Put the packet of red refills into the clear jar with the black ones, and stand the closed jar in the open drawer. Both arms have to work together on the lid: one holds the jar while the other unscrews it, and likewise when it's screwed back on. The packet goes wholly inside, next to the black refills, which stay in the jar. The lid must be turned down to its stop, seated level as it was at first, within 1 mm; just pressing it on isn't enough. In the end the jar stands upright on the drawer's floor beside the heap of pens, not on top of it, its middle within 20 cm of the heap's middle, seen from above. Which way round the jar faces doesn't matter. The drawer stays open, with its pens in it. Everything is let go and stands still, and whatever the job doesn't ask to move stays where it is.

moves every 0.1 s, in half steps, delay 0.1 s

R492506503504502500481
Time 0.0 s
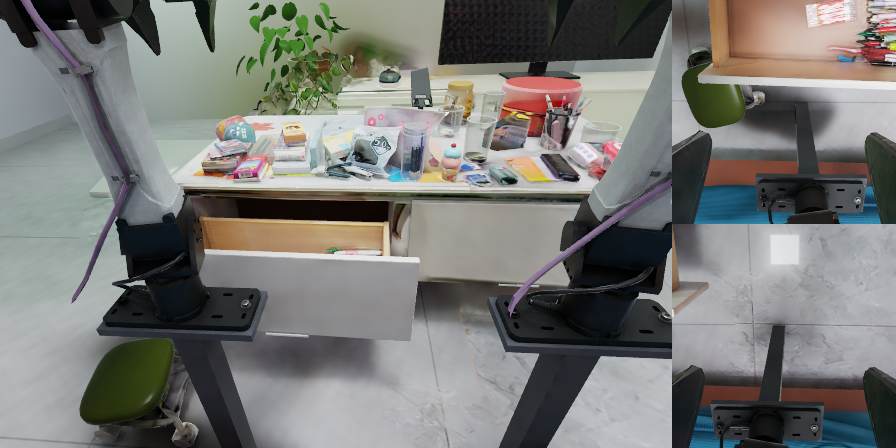C533 R588520390501588548599504490087 L439518403506587548600498491087

R484510505506502498481
R465526512516506495488
R445530520530510492500
R435530524539516489500
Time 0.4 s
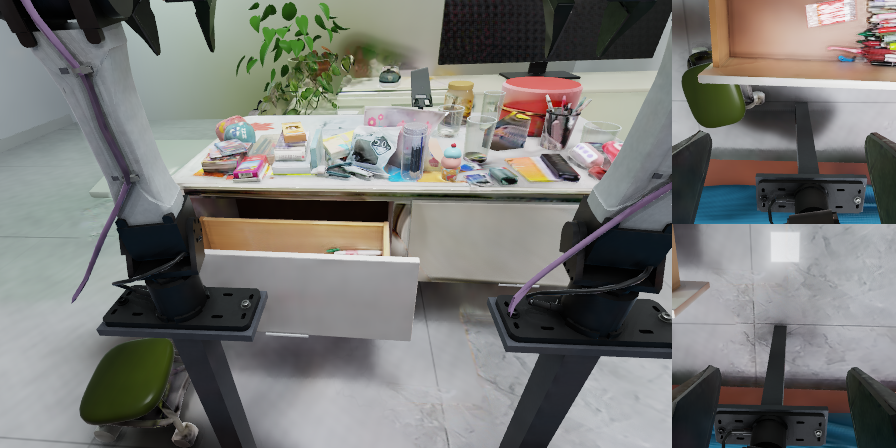C533 R583527390501588548600504491069 L439518403506587548600498491087

R438522538547520489500
R451516547547524489500
R455518551548526491500
R453520551548528491500
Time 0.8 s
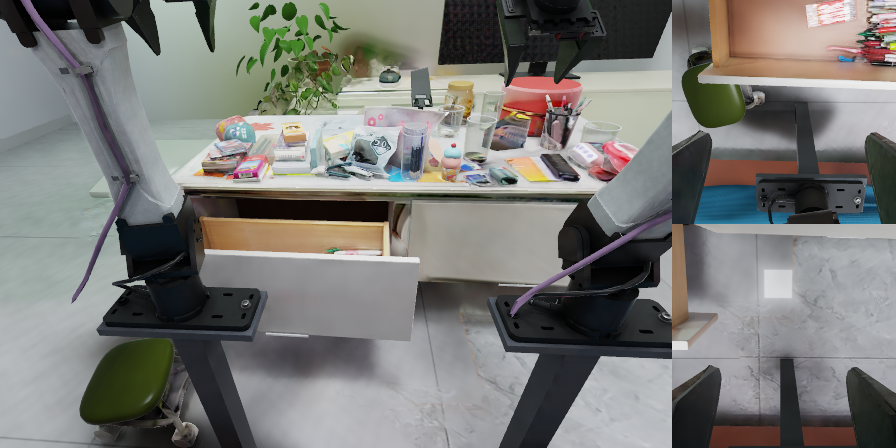C533 R571535392508579561599499489069 L439518403506587548600498491087

R455516547548526493500
R453512549550526493500
R455510549552528493500
R455508547550528495500
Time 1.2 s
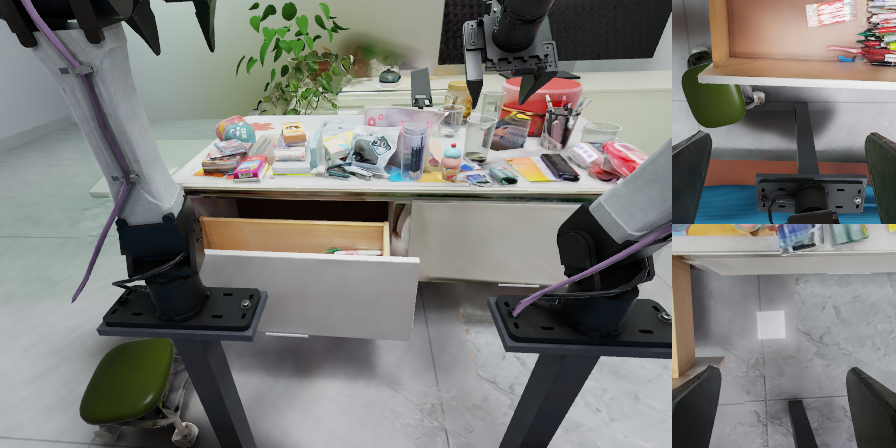C533 R561543396515569571599495484069 L439518403506587548600498491087

R455508545550528497500
R453510547552528497500
R455514543548526497500
R451522543546526495500
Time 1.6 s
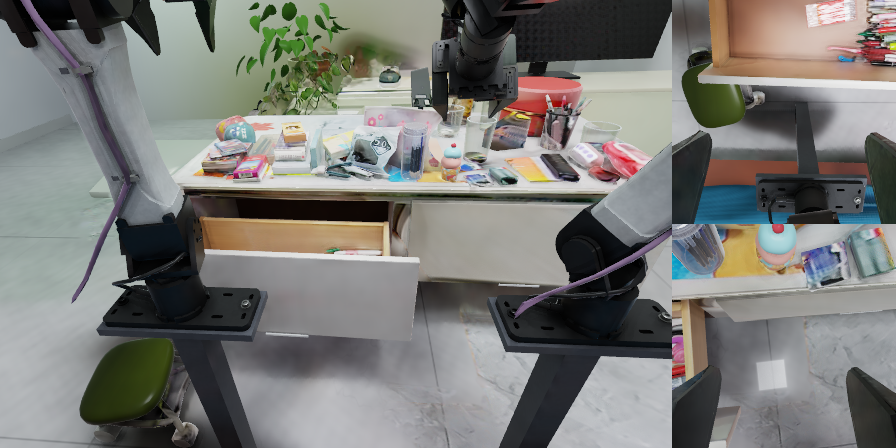C533 R551549400522554581597493478069 L439518403506587548600498491087

R451520545550528497500
R452516541548526497500
R457520543550526497500
R463514542550526499500
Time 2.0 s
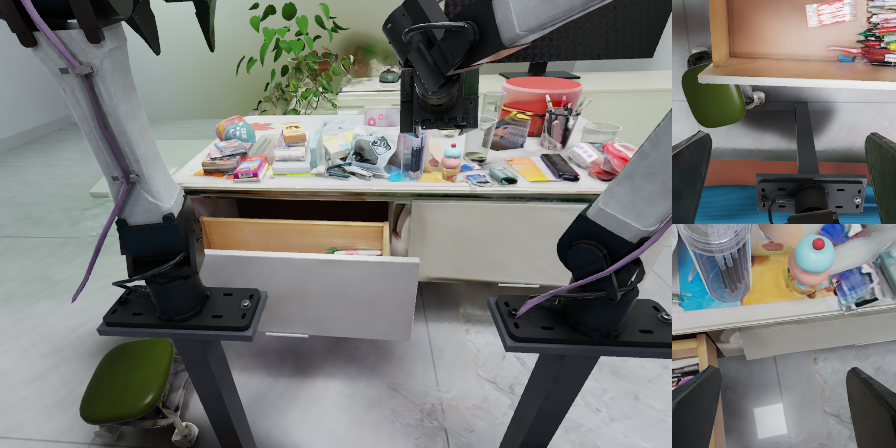C533 R542557405530539587595492471069 L439518403506587548600498491087

R468510538546524499500
R476504536544522499500
R484496533540518499500
R492498529536516498500
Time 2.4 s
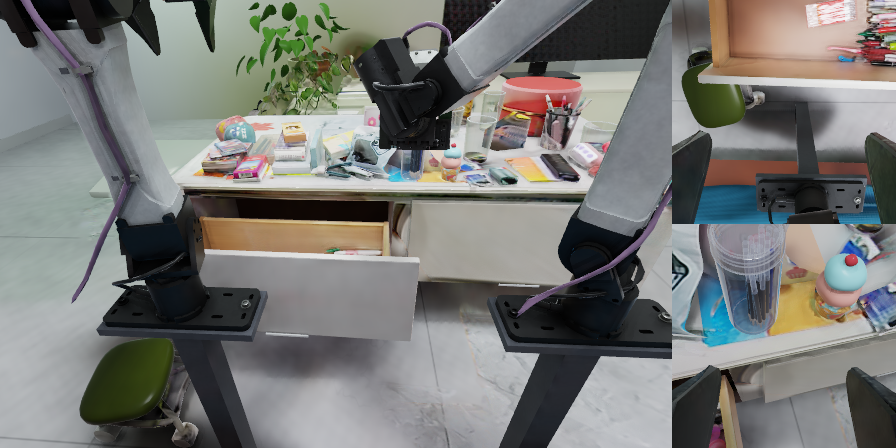C533 R536563411537523590593496463069 L439518403506587548600498491087

R493496522530514498500
R493494516524512498500
R495494512520510497500
R499496508518508495500
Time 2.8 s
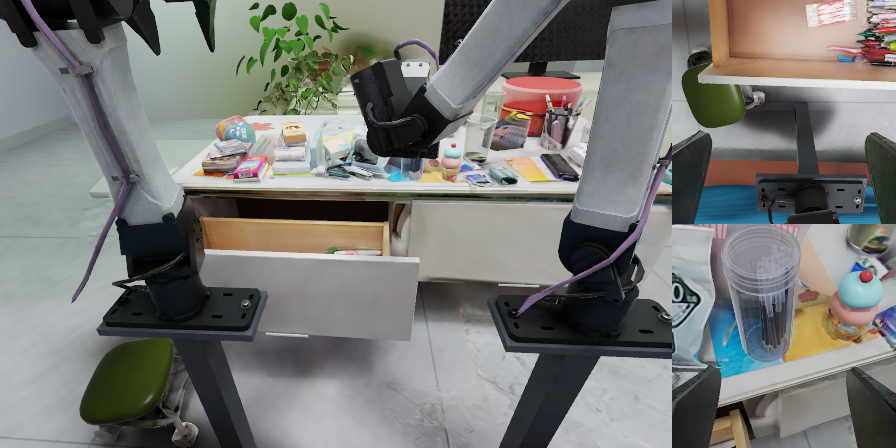C533 R534564414541512590591500459069 L439518403506587548600498491087

R500502506516508495500
R500506506514508495500
R498502504512506495500
R500500500508506496500
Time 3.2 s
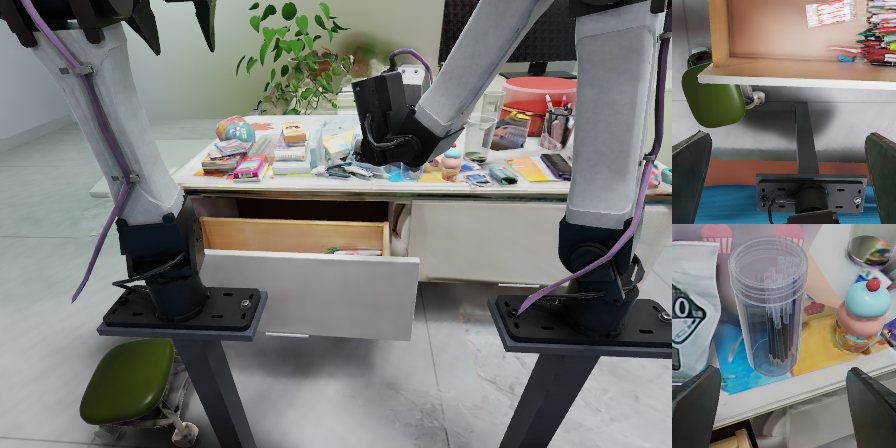C533 R534565416543506590590501457069 L439518403506587548600498491087

R502496496504504498500
R504498494
R504502494
R504502494
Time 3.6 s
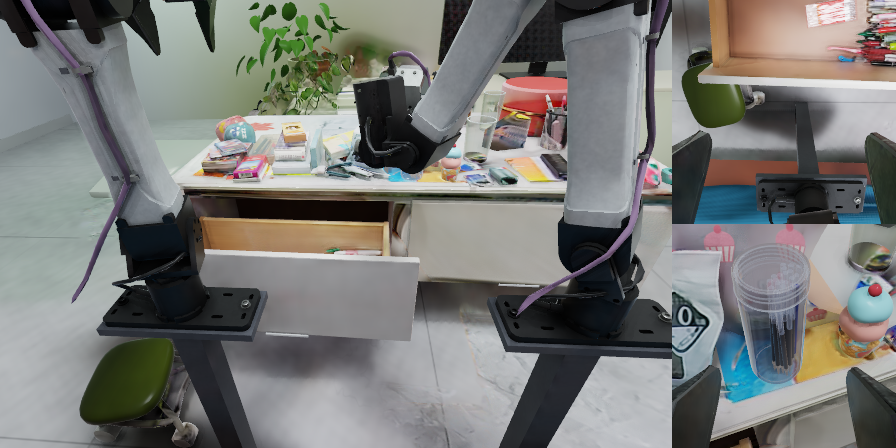C533 R534565417544504590590503456069 L439518403506587548600498491087

R502502494
R502504494
R502504496
R502504498
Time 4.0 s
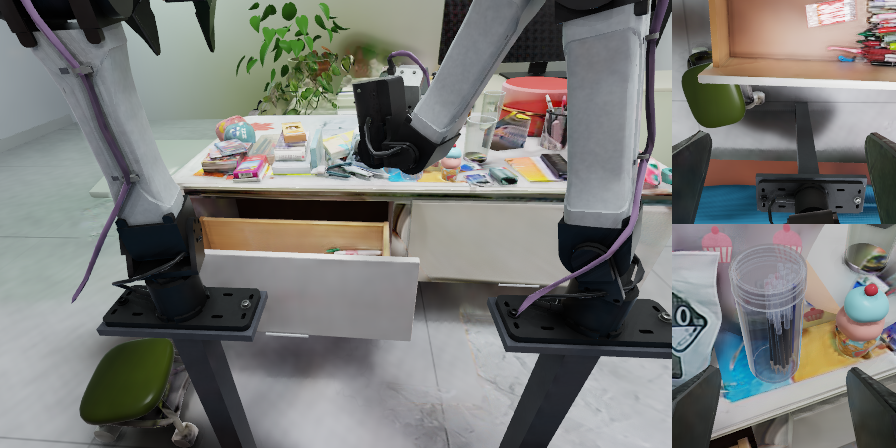C533 R534564416545503589589502455069 L439518403506587548600498491087

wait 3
R502510506
R503518512
R508542530502500498500
R511560543
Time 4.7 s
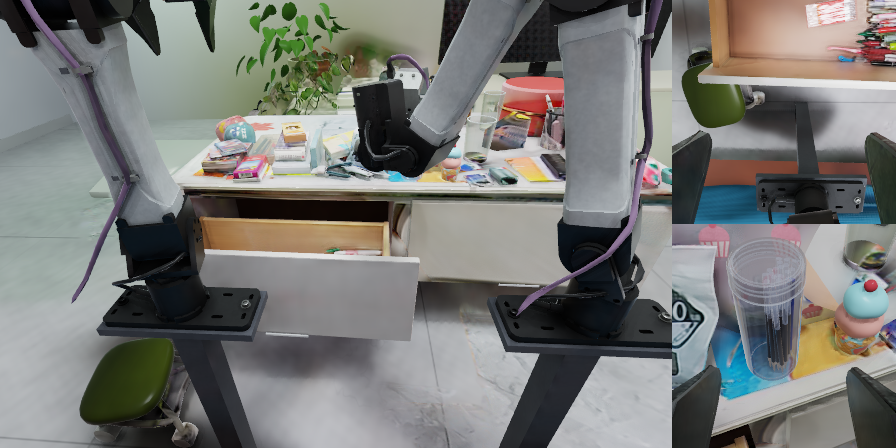C533 R534568416545503589589500455069 L439518403506587548600498491087

R509544542
R507534550508498503500
R500526560513496509500
R498526560513496509500
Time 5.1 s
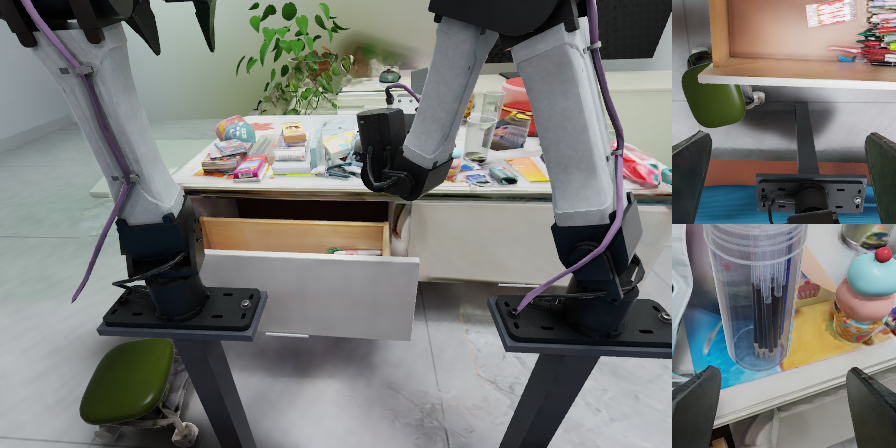C533 R537579421547503588588496453069 L439518403506587548600498491087

R500522558510494507500
R498510558513494509500
R500508562513494509500
R504514562510494507500
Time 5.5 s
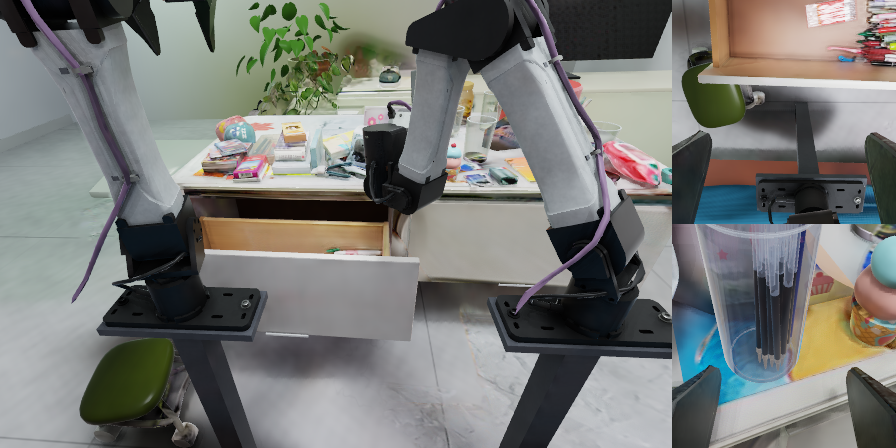C533 R539585426547502588588497453069 L439518403506587548600498491087

R506510558508494505500
R506506556506494506500
R499498546506492506500
R496492534506494506500
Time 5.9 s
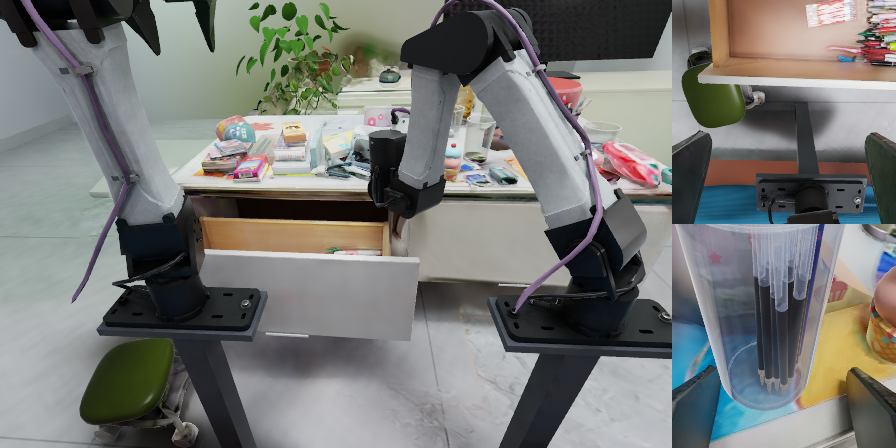C533 R541589432548502588588498452069 L439518403506587548600498491087

R492492527506494506492
R492490525506494506492
R492490525506494506495
R493490522506496504500
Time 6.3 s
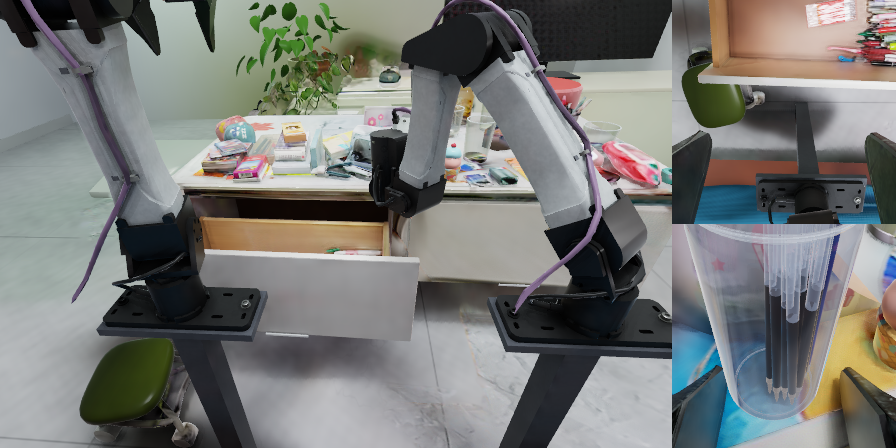C533 R541589433546501589589498454061 L439518403506587548600498491087

R495492518504496504500
R495494512
R497494508502498502475
R496494504502498502475
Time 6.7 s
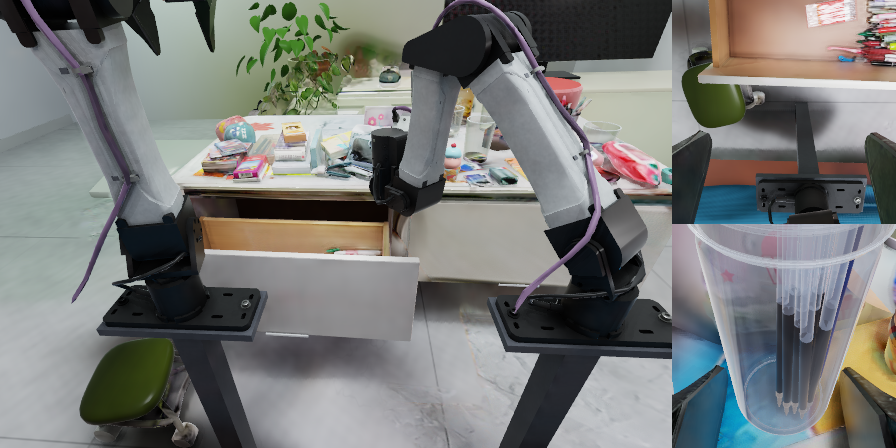C533 R541588435545501589589500455052 L439518403506587548600498491087

R498496502502500502485
R502498500502502502486
R502498498502502502486
R502498498502502502486
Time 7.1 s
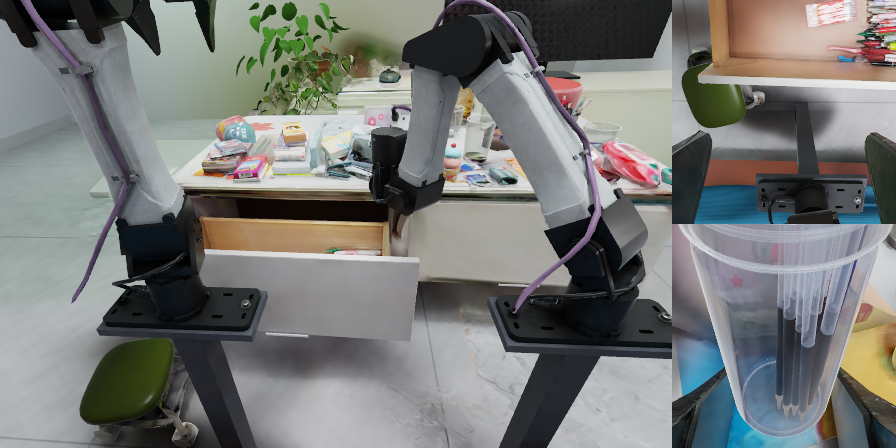C533 R540588435544501590590500456051 L439518403506587548600498491087

R499492492 L508506499498502500483
R497484486 L516514499496504502483
R480472465500496500490 L536532496492510504489
R466458444500492500490 L556546494488516505500
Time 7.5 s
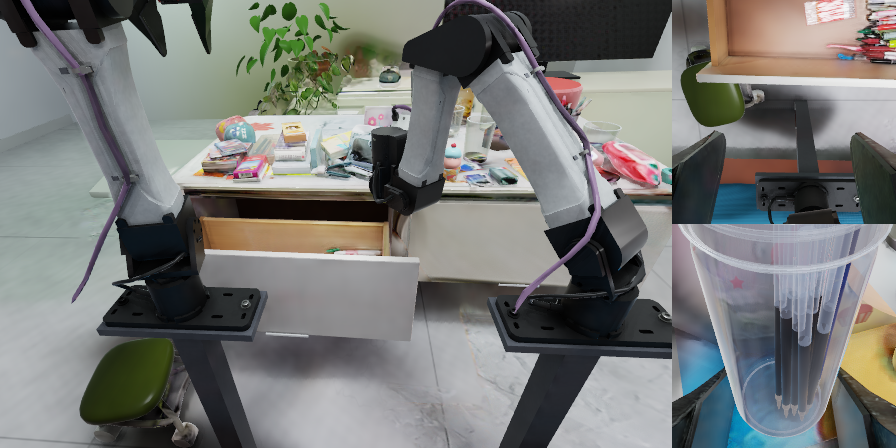C533 R540588435544501590590500456051 L441521403507589545599498488071

R469456446500494500490 L544534497494512504500
R458460441502490502490 L544530497496510506500
R458476437500488502490 L546532499498510506500
R453490421498484500490 L560542494494514506500
